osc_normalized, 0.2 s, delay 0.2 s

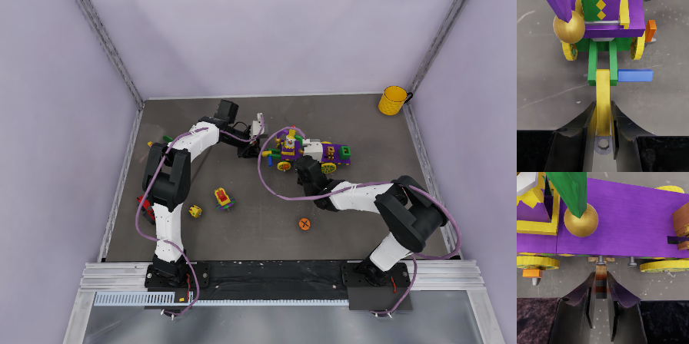R 349 -116 64, 87 2 -49, 2 -100 0, 12. L 408 43 79, 1 -82 -58, -100 -1 1, 14. Camera -162 12 954, 49 4 -87, 0 -100 -4

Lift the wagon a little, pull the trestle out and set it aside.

[-0.021, -0.009, 0.004, 0.000, 0.000, 0.000, 1.00, -0.005, -0.006, 0.000, 0.000, 0.000, 0.000, 1.00]
